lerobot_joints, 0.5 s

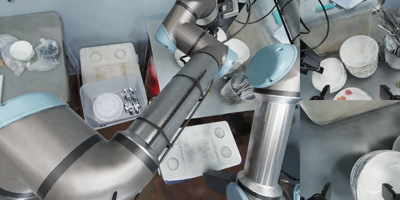R joints 76 -30 31 -77 -91 -86, 802 -462 93, -24 4 -97, -93 30 24, 88. L joints 38 -37 43 -133 -109 -134, 632 -323 230, 9 -64 -77, -96 15 -24, 88. Camera 259 88 701, 31 -18 -93, -22 -97 11
{"right_j1.pos": 76.3, "right_j2.pos": -30.0, "right_j3.pos": 30.6, "right_j4.pos": -76.9, "right_j5.pos": -91.0, "right_j6.pos": -85.9, "right_grip.pos": 100, "left_j1.pos": 38.5, "left_j2.pos": -36.6, "left_j3.pos": 43.4, "left_j4.pos": -132.8, "left_j5.pos": -109.3, "left_j6.pos": -134.1, "left_grip.pos": 100}

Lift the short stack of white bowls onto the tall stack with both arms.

{"right_j1.pos": 76.3, "right_j2.pos": -30.0, "right_j3.pos": 30.6, "right_j4.pos": -77.0, "right_j5.pos": -91.0, "right_j6.pos": -85.9, "right_grip.pos": 54, "left_j1.pos": 38.5, "left_j2.pos": -36.6, "left_j3.pos": 43.4, "left_j4.pos": -132.8, "left_j5.pos": -109.3, "left_j6.pos": -134.1, "left_grip.pos": 100}
